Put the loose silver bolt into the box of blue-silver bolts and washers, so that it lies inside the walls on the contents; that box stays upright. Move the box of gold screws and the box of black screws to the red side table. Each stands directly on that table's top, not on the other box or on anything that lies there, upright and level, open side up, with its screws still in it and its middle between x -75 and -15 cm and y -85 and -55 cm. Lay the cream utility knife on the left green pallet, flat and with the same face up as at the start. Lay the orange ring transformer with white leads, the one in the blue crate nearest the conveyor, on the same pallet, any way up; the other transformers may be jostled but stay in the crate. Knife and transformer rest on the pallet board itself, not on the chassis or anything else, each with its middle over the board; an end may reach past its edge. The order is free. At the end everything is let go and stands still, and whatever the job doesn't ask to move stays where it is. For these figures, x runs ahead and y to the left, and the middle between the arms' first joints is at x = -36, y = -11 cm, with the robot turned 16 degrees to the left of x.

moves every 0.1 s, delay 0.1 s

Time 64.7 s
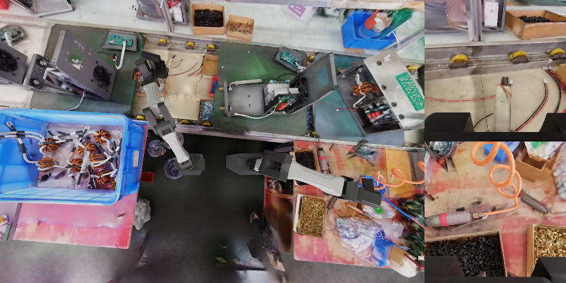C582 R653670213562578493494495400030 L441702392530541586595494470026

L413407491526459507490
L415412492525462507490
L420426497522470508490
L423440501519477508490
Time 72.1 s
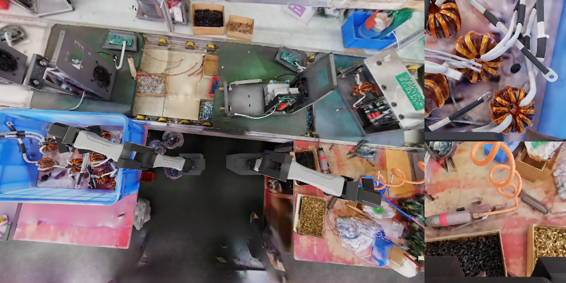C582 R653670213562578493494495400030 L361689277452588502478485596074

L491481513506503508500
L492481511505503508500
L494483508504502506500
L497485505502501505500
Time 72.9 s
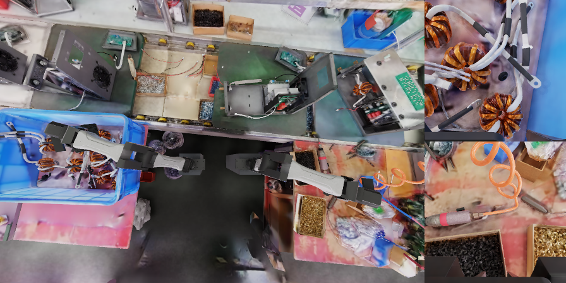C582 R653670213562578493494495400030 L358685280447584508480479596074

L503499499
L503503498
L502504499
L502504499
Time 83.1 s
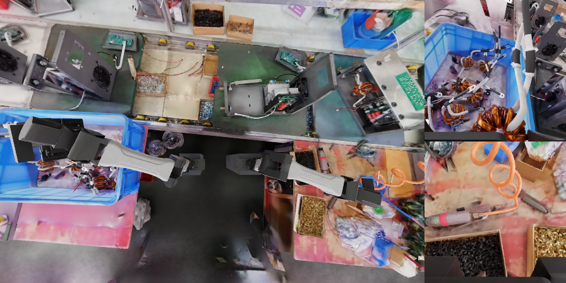C582 R653670213562578493494495400030 L381625270412547510498475597072

L497507502
L497507502
L497506502
L498505502
L500502502
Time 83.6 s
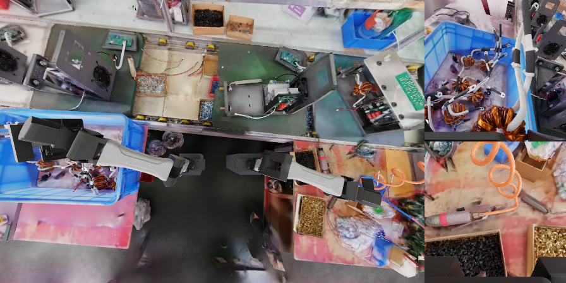C582 R653670213562578493494495400030 L380626270413548510497476597072

L502500501
L502499501
L502499500
L502499500
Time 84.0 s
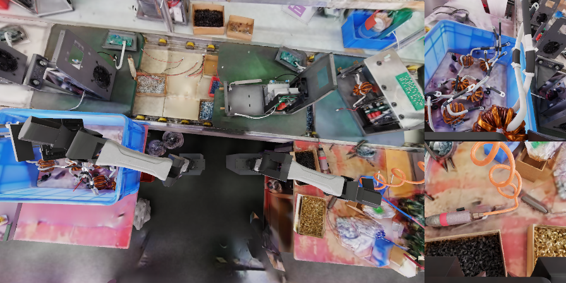C582 R653670213562578493494495400030 L379627271413549510498476597072

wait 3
L514499515498503499490
L526497529497507499490
L547497549495512497490
L564498564495516495490
L574500565494516494490
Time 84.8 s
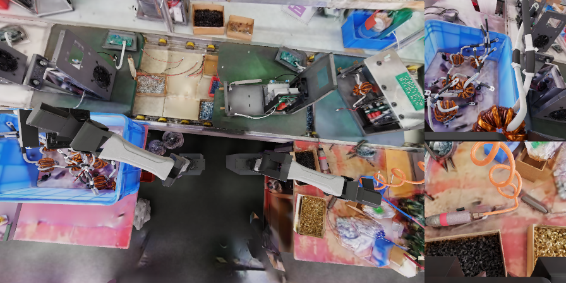C582 R653670213562578493494495400030 L387625282415549518508479597072

L575504559493514493490
L564515554491511492490
L553527554489509491490
L539542559487508491490
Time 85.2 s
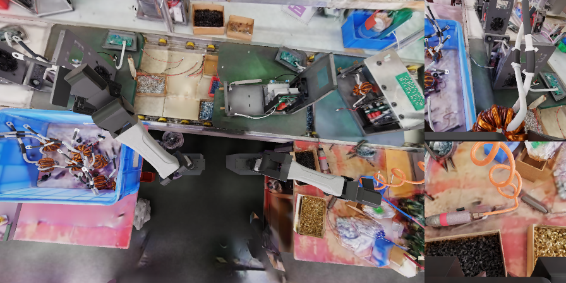C582 R653670213562578493494495400030 L411620305422550539532479592072

L530551564486508492490
L517557565488508494490
L506556565490507496490
L497554565494507498490
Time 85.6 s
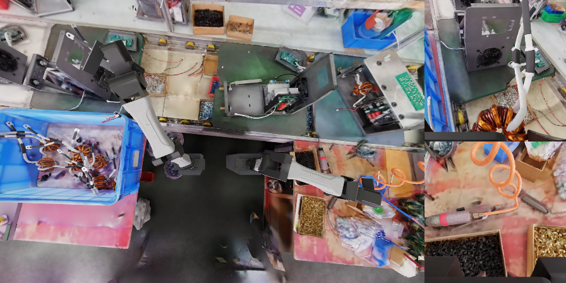C582 R653670213562578493494495400030 L426634331435561546548485587072

L491554569497508498490
L486556567498508498490
L482558563498509498490
L473556551498508498490
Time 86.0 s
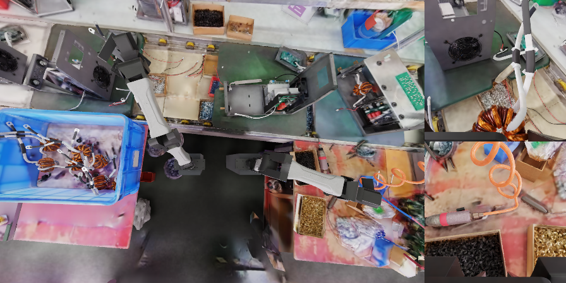C582 R653670213562578493494495400030 L424651352441564549554486583072

L466550541499508499490
L454541525500505499490
L447534514501503500490
L445531506
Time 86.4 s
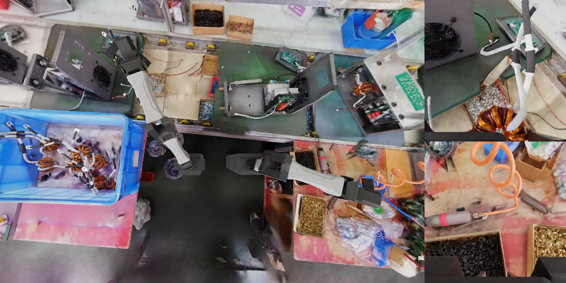C582 R653670213562578493494495400030 L414669365448569551559486579072

L446530504501503500490
L453531502501505499490
L460536501500506498490
L473535499499507498490
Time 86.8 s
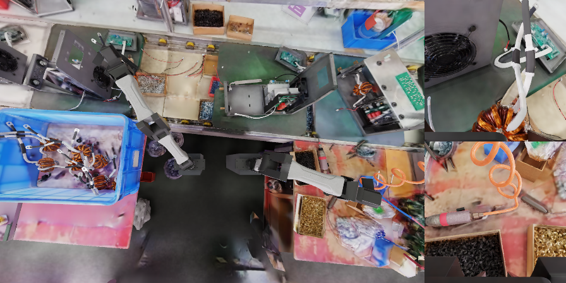C582 R653670213562578493494495400030 L395679365448568552559484579072

L483533497498507497490
L491530496498506497490
L496531495497506496490
L499533495497506496490
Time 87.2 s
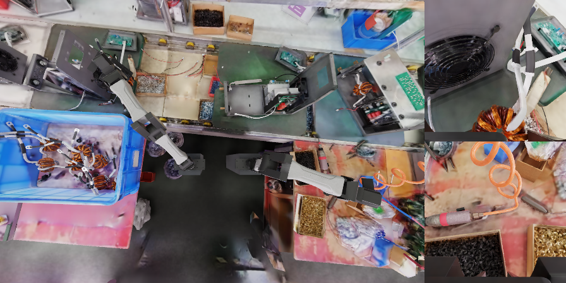C582 R653670213562578493494495400030 L386686362450569553561484578072

L500532494496505496490
L501529494497504496490
L500524493497503496490
L503531489494502495490
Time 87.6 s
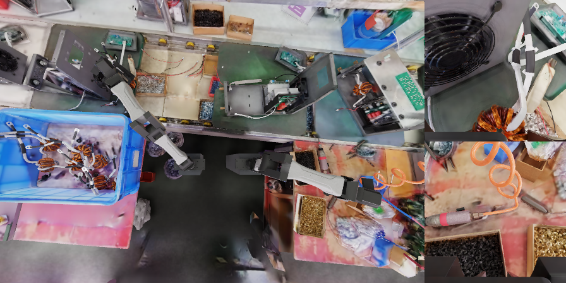C582 R653670213562578493494495400030 L386692362454570554564484575072

L508541484490501492490
L515557478486501488509
L522570472482501484500
L523571471481501484500
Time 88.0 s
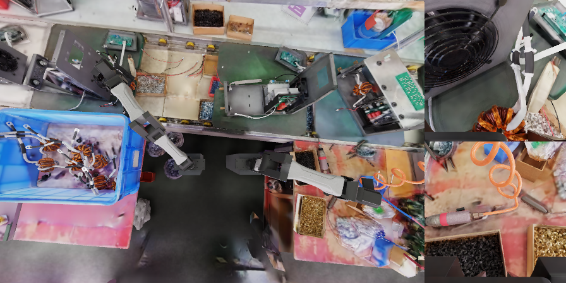C582 R653670213562578493494495400030 L385694361454571554565485575072

L524570470481500483500
L523567471481500483500
L523567471481500483500
L517550479486500487500
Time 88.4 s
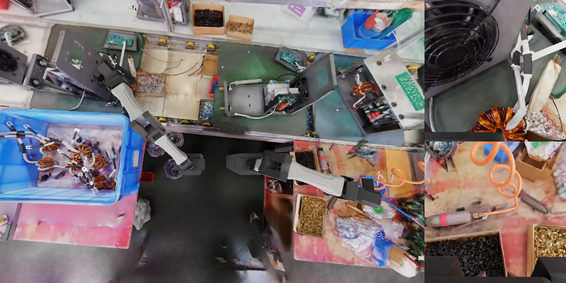C582 R653670213562578493494495400030 L385695361455571554565485574073

L511534487491500490500
L507521492494500492490
L503507498496501493490
L505508496495501492490
L507509493494501491490
L510512489493501491490
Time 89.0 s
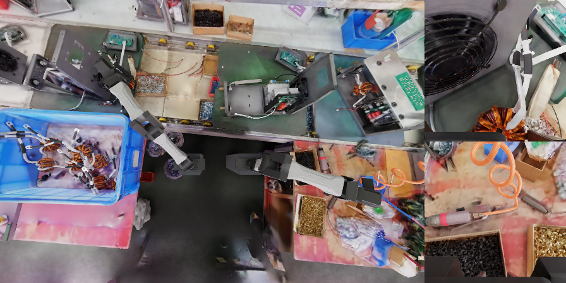C582 R653670213562578493494495400030 L383694363456571555566484574072

L511514488493500492490
L511515488494500493490
L511515489494500493490
L510515490495500494490
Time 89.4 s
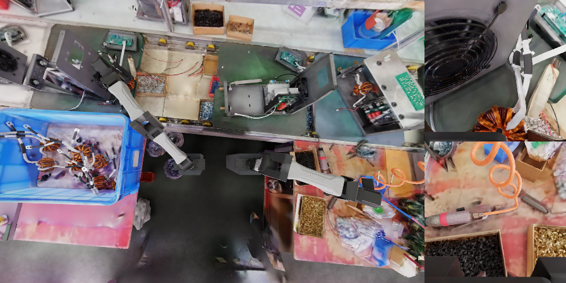C582 R653670213562578493494495400030 L383693363457572554565484574072

L510514490495500494490
L509513491495500494490
L507511492496500495490
L504508494497500497490
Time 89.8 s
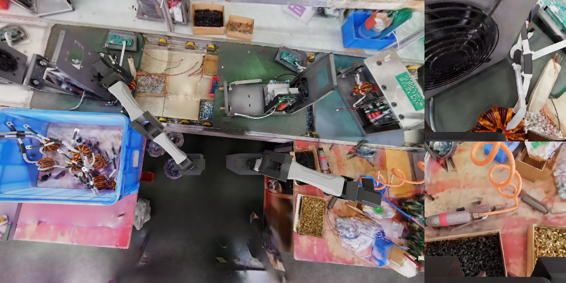C582 R653670213562578493494495400030 L385695362459574553565483574072

L504507495497500498490
L504507495497500498490
L503507495497500498490
L503507495498500498490
L503507496498500498490
L503507496498500498490
L503507496497500498490
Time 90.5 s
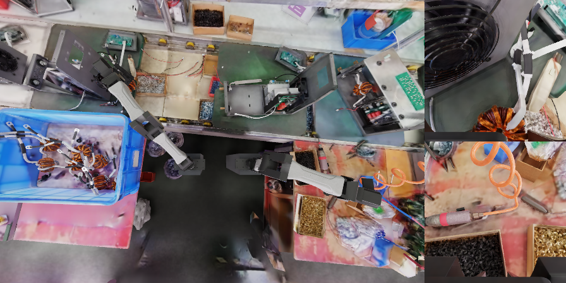C582 R653670213562578493494495400030 L385695362459574553565483574072

L503507496497500498490
L503507496497500498490
L503506496498500498490
L503506496498500498490
L503506496498500498490
L503506496498500498490
L503506496498500498490
L503506497
L502506497
L502506498
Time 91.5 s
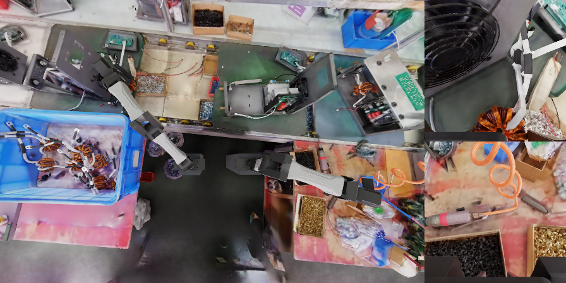C582 R653670213562578493494495400030 L385695362460575553565483574072

L496485507504501504490
L489465517510501510490
L489465517512501512490
L490465516513500513490
L490466515515499515514
L490466516516498517500
L489471515514498515500
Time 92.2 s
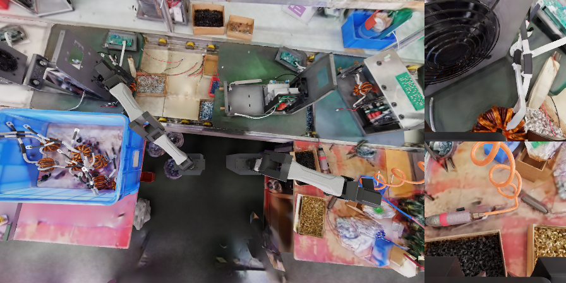C582 R653670213562578493494495400030 L386695360458572555566483573073

L488475515512497513500
L489487510506497508500
L493499504502497504500
L493498505502497504500
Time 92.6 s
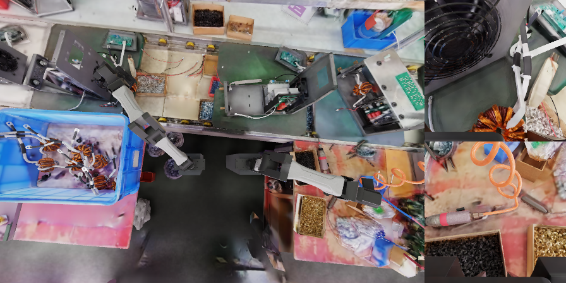C582 R653670213562578493494495400030 L386695360456570557566482573075

L493498505502497504500
L494498506502498504500
L494497506501498504500
L494497506501498504500
L494497506501498504500
L493497505501498504500
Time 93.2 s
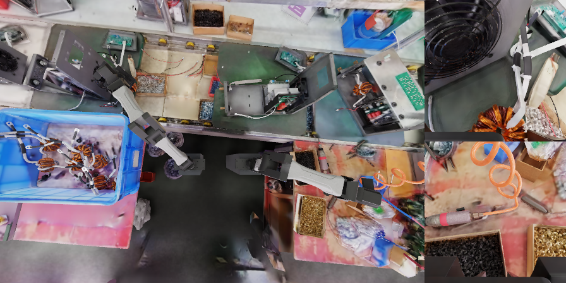C582 R653670213562578493494495400030 L386695360456569557565482574075

L493497505501498504500
L493497505501499504500
L493497505502500504500
L493497504502500504500
